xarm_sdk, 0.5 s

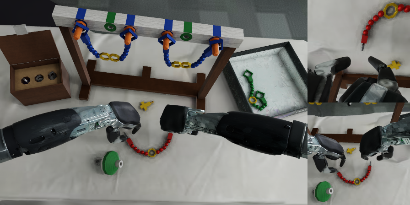R 367 -111 88, 20 -14 -97, 17 98 -11, 31, tips 9 13 127, 9 75 144, -2 35 87, -18 32 83, -36 29 82. L 356 27 62, -20 -14 -97, 56 -83 1, 23, tips -8 12 126, -5 66 144, 4 34 85, 21 31 80, 37 31 78. Camera 154 1 757, 40 -7 -91, -1 -100 7
right.set_servo_cartesian([366.7, -110.7, 87.6, -173.6, 12.7, 171.6])
right.set_gripper_position(273)
right.move_thumb(9.3, 13.4, 126.8)
right.move_index(8.8, 74.9, 143.5)
right.move_middle(-1.9, 35.5, 86.5)
right.move_ring(-18.4, 31.8, 83.3)
right.move_little(-35.8, 29.4, 82.0)
left.set_servo_cartesian([355.7, 27.3, 61.6, 179.7, 14.1, 34.3])
left.set_gripper_position(205)
left.move_thumb(-7.6, 12.4, 126.3)
left.move_index(-4.8, 66.0, 143.7)
left.move_middle(4.4, 33.5, 84.7)
left.move_ring(20.6, 31.1, 80.5)
left.move_little(37.1, 31.1, 77.8)

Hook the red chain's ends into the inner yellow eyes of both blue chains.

right.set_servo_cartesian([362.5, -107.1, 53.1, -179.6, 6.6, 161.4])
right.set_gripper_position(239)
right.move_thumb(9.4, 12.6, 126.8)
right.move_index(8.8, 75.7, 143.6)
right.move_little(-35.8, 29.5, 81.9)
left.set_servo_cartesian([350.9, 23.4, 18.6, 179.7, 14.0, 34.4])
left.set_gripper_position(193)
left.move_thumb(-7.6, 12.7, 126.3)
left.move_middle(4.4, 33.5, 84.6)
left.move_little(37.1, 31.2, 77.7)
